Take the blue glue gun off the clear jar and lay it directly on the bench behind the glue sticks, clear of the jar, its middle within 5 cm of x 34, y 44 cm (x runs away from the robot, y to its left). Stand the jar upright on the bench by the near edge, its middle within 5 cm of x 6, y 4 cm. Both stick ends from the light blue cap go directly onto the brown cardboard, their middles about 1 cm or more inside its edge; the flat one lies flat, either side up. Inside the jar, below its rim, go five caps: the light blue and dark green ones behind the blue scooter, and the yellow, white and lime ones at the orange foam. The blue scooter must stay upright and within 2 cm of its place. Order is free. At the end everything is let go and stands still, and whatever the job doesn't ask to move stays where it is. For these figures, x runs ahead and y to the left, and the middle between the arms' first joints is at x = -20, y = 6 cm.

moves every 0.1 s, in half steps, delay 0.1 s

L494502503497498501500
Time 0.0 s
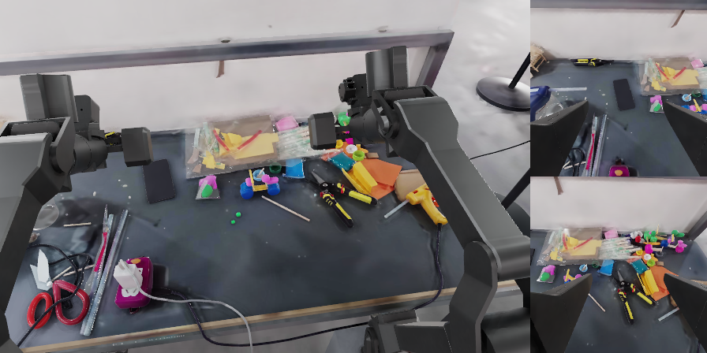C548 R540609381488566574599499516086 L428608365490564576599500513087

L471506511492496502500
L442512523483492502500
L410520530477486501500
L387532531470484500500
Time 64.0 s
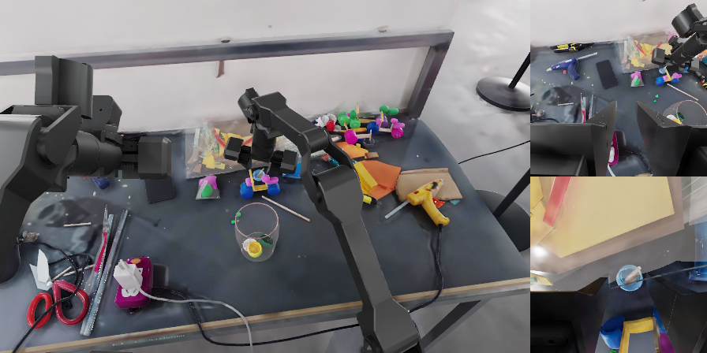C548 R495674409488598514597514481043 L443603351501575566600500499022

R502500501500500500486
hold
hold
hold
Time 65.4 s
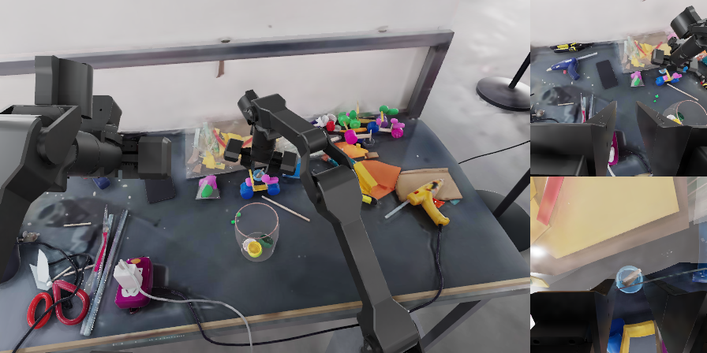C548 R495675409488598514597514481027 L443603351501575566600500499022

R500500500500500500493
R500502500498500499493
R500482500502500501490
R500464500
R517434486502500501504
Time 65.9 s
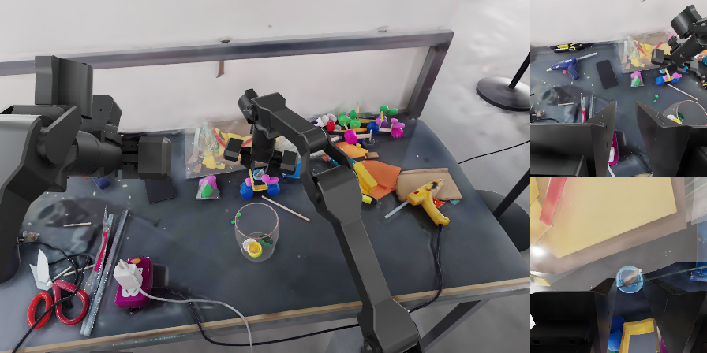C548 R495673409488598514597514481027 L443603351501575566600500499022

R534410471498500499500
R534394468506504501500
R523386474513506505500
R509430487511504506500
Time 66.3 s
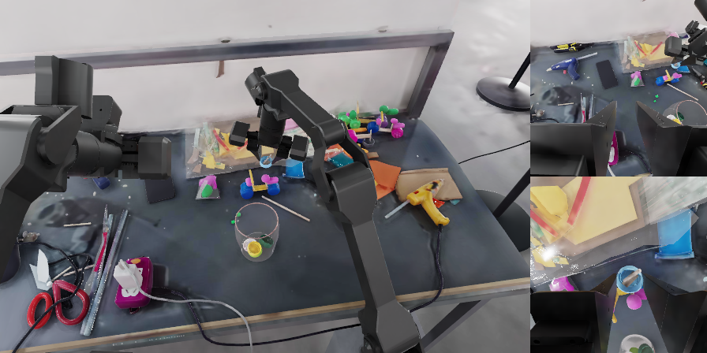C548 R500654405487598517597516481027 L443603351501575566600500499022

R503478495
R501506498
R500504500
hold
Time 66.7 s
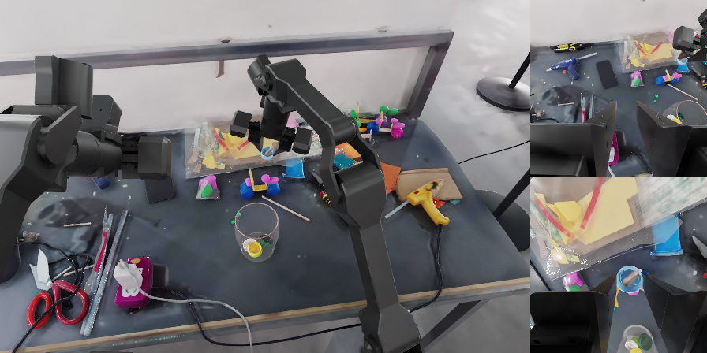C548 R500648404486597521596518480027 L443603351501575566600500499022

hold
hold
hold
R502502496
R509502491498508499500
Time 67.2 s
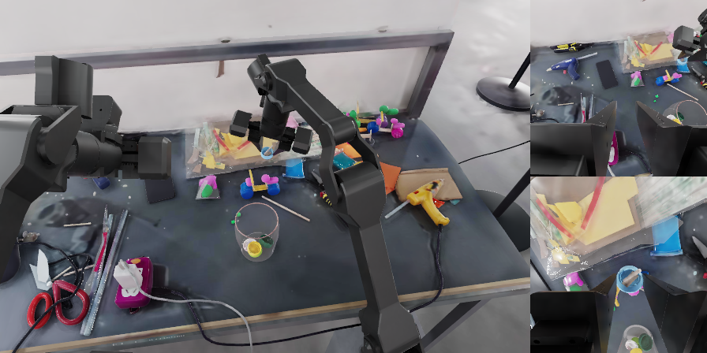C548 R500648404486597521596518480027 L443603351501575566600500499022

R519504486496516500500
R532506479493526501500
R541510470491532500500
R547512460491538500500
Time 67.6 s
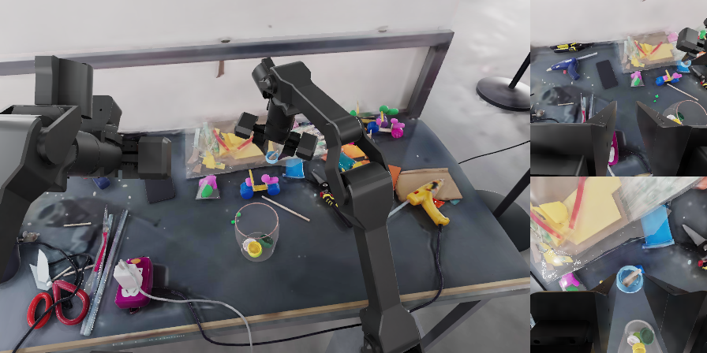C548 R505649400489598518593517467027 L443603351501575566600500499022

R555514450489544499500
R561520440489550499500
R567524432489554499500
R567528425490556497500
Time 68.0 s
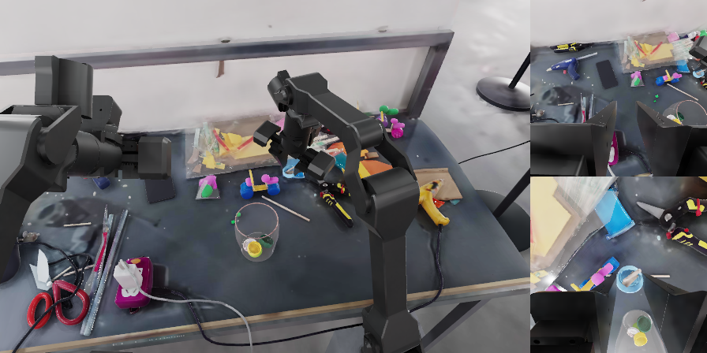C548 R516652389495599514578512439027 L443603351501575566600500499022

R568530419489556496500
R567534411491556495500
R567538407491558495500
R564542405492556493500
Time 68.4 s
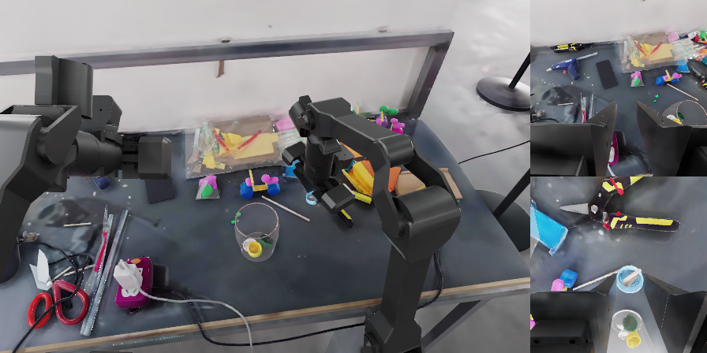C548 R529657373503600508549505413027 L443603351501575566600500499022

R559542405494556494500
R556542407495550493500
R547540414497546494500
R541538422497542494500
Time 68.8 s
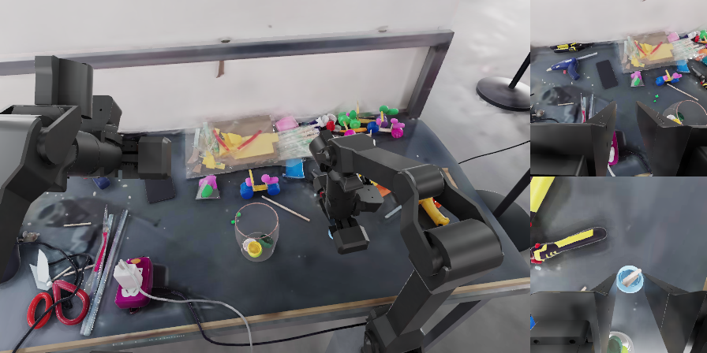C548 R541665354510599501514500401027 L443603351501575566600500499022

R534534430497536494500
R528526445498528495500
R519520458499520497500
R511512476501512498500
